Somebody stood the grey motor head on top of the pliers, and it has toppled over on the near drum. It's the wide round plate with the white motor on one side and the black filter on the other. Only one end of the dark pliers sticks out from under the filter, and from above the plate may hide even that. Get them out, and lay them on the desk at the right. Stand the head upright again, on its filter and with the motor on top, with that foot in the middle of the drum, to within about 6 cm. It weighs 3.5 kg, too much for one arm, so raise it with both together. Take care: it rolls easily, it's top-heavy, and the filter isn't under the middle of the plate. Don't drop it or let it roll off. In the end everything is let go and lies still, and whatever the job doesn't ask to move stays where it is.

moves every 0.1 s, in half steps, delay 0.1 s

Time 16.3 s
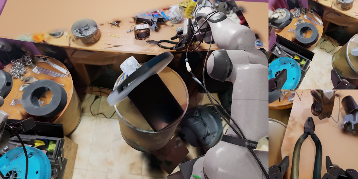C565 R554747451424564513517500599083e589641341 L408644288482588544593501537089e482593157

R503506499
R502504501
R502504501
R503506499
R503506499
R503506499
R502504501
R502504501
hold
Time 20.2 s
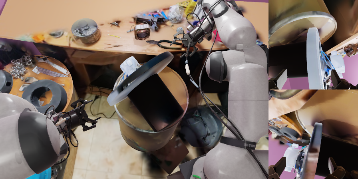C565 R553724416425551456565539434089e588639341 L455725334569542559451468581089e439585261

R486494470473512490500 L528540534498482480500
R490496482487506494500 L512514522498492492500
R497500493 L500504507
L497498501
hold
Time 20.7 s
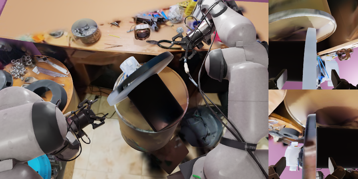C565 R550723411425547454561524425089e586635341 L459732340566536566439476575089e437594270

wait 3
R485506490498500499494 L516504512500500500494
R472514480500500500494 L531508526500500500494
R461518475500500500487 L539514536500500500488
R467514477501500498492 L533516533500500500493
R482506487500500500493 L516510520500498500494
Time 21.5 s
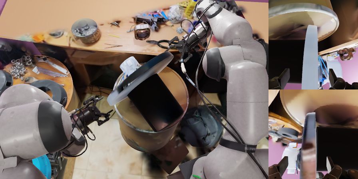C565 R545726407425547453561523425078e583632340 L466733344567535565439476576078e439595272

R486506489500500500492 L513506517500498500491
R486508489502502501492 L515506517500500500491
R481508488502500501493 L519508519500500500491
R488502492 L509508513
R496498500500500500460 L501502506502498501460
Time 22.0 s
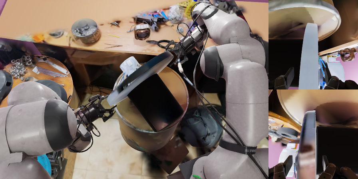C565 R540728404425546453561524425066e580629340 L470735348567535565439476576066e441597274

R502500501501502498460 L497502501502500501460
R500500500501502498460 L497502501500500500460
R498498499500500500460 L500502500500500500460
R498498499500500500460 L499500502500500500460
R499498502500500500464 L498500503500500500465
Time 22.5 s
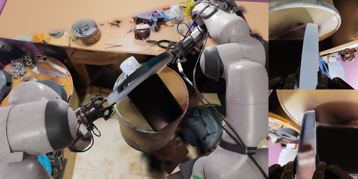C565 R541728404425547454561524425034e580628340 L470735348567535565439476576034e441597274

R495498504500500500467 L497500505500498500467
R495498504500500500467 L497500505500498500467
R495498504500500500467 L497500505500498500467
R495498504 L497500505
R495498504 L497500505
R496498502 L497500505
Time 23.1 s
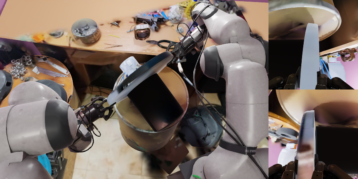C565 R541728404425547453562524425032e580628340 L470735348567535565439476576033e441597274

L497498505
R499494502502502501490 L497494505502500501490
R499490502 L497490505503500502490
R497486501502502504490 L497488505
R497482501504500505490 L497484505505500503490
R497478501506500506490 L498478503507500504490
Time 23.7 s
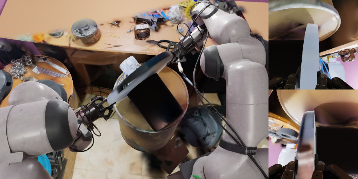C565 R541728404425547454561524425033e580628339 L470735349567536565439475575033e441597274

R498476499504500505490 L498476503508500503490
R500474500504500505490 L498474503506500502490
R500474500 L500476504507500500490
R500476500 L501478503
R501480498 L501482503
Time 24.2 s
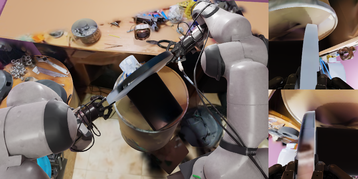C565 R540726404424547455561528426033e580626339 L470733349565536567440471575033e442596273

R501482498 L502482501
R501482498 L502482501
R501484498 L502484501
R501488498 L502484501
R500494500 L502484501
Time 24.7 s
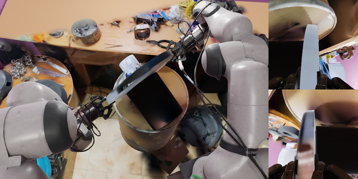C565 R540725404424547455561528426033e580625339 L469733349565536567440470574033e442595272

R500496500 L502484501
R500496500 L502484501
L502486501
L500490500
L500494500
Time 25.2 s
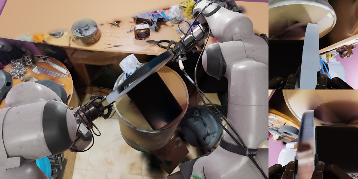C565 R540724404424547455561529426033e580624338 L470732349566535567440470574033e442595272

L500496500
L500496500
L500496500
L500496500
L500496500
L502496501
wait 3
R500490500 L502488501
R500480500 L502476501
R500470500502500501490 L502468501
R502466501 L502470501
R503466499502500501490 L503472502499500502490
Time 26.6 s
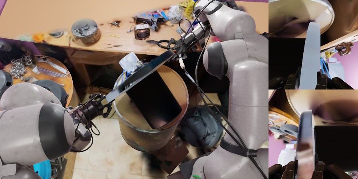C565 R540720404423546456560530426033e580621338 L469727350566534568440469574033e442591269

R504464500 L503470502501502503490
R506458499505500503490 L504466505504502505490
R507452500507502504490 L503462507507502504490
R510450499511502505490 L505462508510504506490
R512454500515502507490 L505464510514504509490
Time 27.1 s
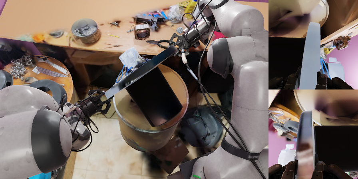C565 R541710405421546459558535427033e581614335 L469717351565532569441464573033e443586263

R514458500518502509490 L505468515517504511490
R515460498520504510490 L508470514519504512490
R519460496520504510490 L509470513519504512490
R519458496521504511490 L508470514519504512490
R518464495521504511490 L509472513520504513490
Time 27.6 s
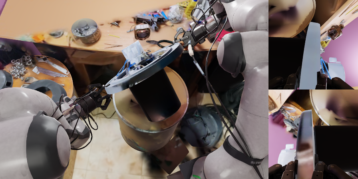C565 R544699404415544470552552432033e583603329 L470708355565527571448447567033e444582259

R519466493521504511490 L507476511520504513490
R520470491521504511490 L508478510520504513490
R520470491521504511490 L510476511520504513490
R521474490521504511490 L511480509520504513490
R520478487521504511490 L510482506520504513490
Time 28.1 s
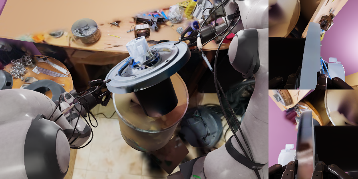C565 R549692402410539481542570442033e586595323 L472701357565520573458429557033e445581257

R521482485521504511490 L511486505520504513490
R521484485521504511490 L511486505520504513490
R521486485523504512490 L512488503520504513490
R521488485523504512490 L512490503522504514490
R522492483523504512490 L512494503522504514490
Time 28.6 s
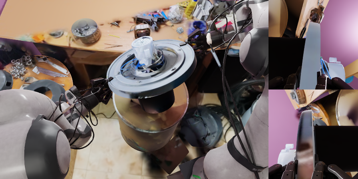C565 R554689398405531492532584456033e590591318 L474697358566514574469416544033e445581257

R522496483521504511490 L513496501521504511490
R522500481521504511490 L513500501521504511490
R522502481523504512490 L513500501523504512490
R522506481522504514490 L513502501522504514490
R521508482522504514490 L512504500522504514490
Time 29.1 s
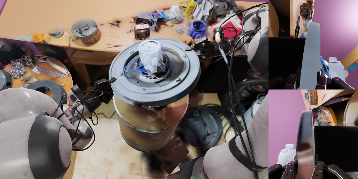C565 R560690392402521500521594472033e594590317 L477697357568507573480406527033e445583260

R519512481522504514490 L512506500522504514490
R520512480523504512490 L513508499523504512490
R519512481521504511490 L513508499521504511490
R515510484519504512490 L511506498520502510490
R511508490515502510490 L507502500514502509490
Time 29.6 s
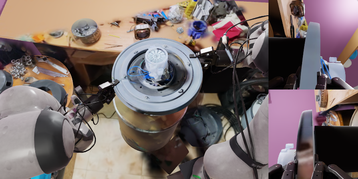C565 R565695386401510507510599489033e598593319 L480699355570501572491401510033e444586264

R509504494512502508490 L506500502512502508490
R508500495510500506490 L506500502511502505490
R509502494510502506490 L506502502511502505490
R509504494508502505490 L506504502510502504490
R508502491510502506490 L506500502510502506490
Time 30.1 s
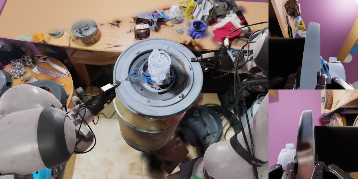C565 R566698384401505509505600498033e601596321 L482700354571499571496400502033e444588266

R510498492512502508490 L507496500513502506490
R506496494508500505490 L504496500510502504490
R503496499
R501492503 L501498503
R502492501 L502496504
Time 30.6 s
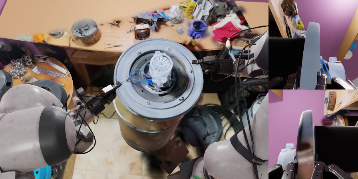C565 R567699382401502510502600502033e603598321 L482700354571497570499400497033e444589267

R503494499 L502496504
R503494499 L502498504
R503494499
R501494498
R501494498
R501496498
R501496498
R501496498
hold
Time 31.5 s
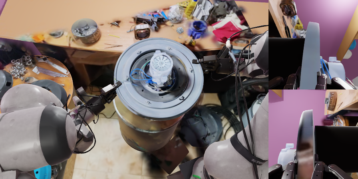C565 R568698382401501510502600503033e603598321 L482700354572496570499400496033e444589267

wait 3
R500508500 L500510500497500501490
R499516502497500498490 L500518500496500500490
R499522502495500497490 L500526500494500498490
R499524502495500497490 L500528500495500497490
R501522503497500498490 L500524500495500497490
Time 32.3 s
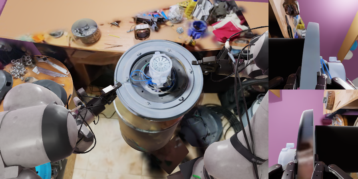C565 R568701382401502510502600501033e603599322 L482703354572497570498400498033e444591269

R501524503497500498490 L501524498
R499522502 L501520498
R498520503 L500516500
R498518503 L500514500
R498518503 L500512500
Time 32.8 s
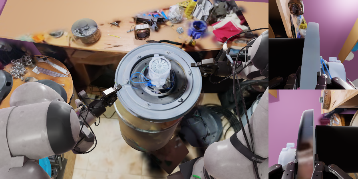C565 R568706382401503510503600499033e604602324 L483708354572498570497400500033e443595272

R499518502 L500514500
R501518503 L500514500
R501512503 L500508500
R499510502 L501506498
R499510502 L499506497
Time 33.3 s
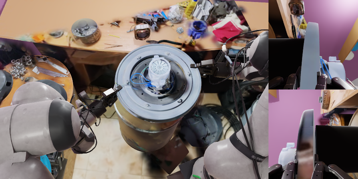C565 R568708382401503510503600499033e604604326 L483710354572497570497400499033e443597274

R499510502 L499506497
R499510502 L499506497
R499510502 L499506497
R499510502 L499506497
R499510502 L499506497
R499510502 L499506497
R499510502 L499506497
R499510502 L499506497
R497510501 L499506497
R497510501 L498506499
R497508501497500498540 L498506499497500501540
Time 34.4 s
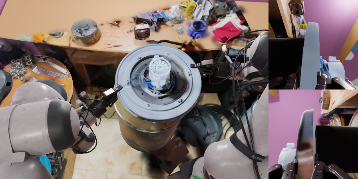C565 R568708382401503510503600499033e604604326 L483710354572497570496400499033e442597274

R497508501497500498540 L498506499497500501540
R497508501497500498540 L498506499497500501540
R500506496499500497540 L501506498499500502540
R508508495499502497540 L504506498501500503539
R503504495501500498532 L504506498501500503531
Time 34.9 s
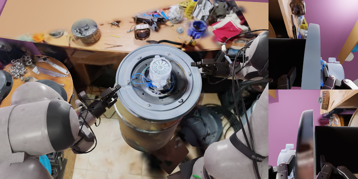C565 R567708383401503510503600498062e604604326 L482711354572497570496400501063e442597274

R500504496501500498523 L504504498501500503522
R502504497498500499514 L503504499499500502513
R502504497498500499505 L503504499
R502504497 L503506499
R502504497 L503506499
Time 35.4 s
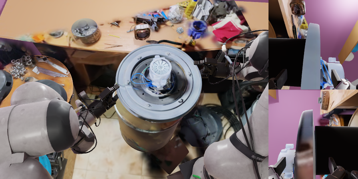C565 R567709383401503510503600498089e604604326 L482710354572498570496400501089e442597274

R502504497 L501506498
R502504497 L501506498
R502504497 L503506499
L503506499
L503506499
R513500501 L491506492
R526500504 L479506484
R547498508 L462502474
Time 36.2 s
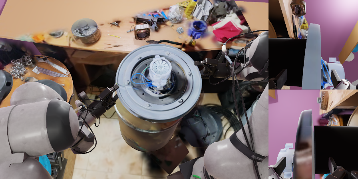C565 R569709383401504511504600498089e605605326 L481711354571498570496400501089e441597274

R556498509 L453500470
R557498510 L452500467
R555498511 L454502468
R544500509 L465502473
R536500506 L471500479
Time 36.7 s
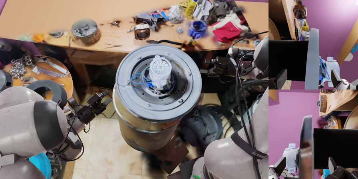C565 R583709385401504511504600498089e610609326 L469711347571498570496400501089e436596272

R515498502 L489502488
R503498502 L498502496
L506502499
L503502499
hold
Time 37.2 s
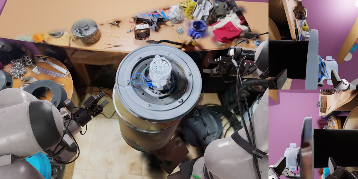C565 R586709386401504510504600498089e612611326 L466711345571498570496400501089e434596271

hold
hold
hold
hold
hold
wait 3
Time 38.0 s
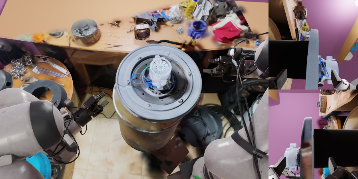C565 R586709386401504510504600498089e612611326 L466711344572498570497400501089e434596271

hold
hold
hold
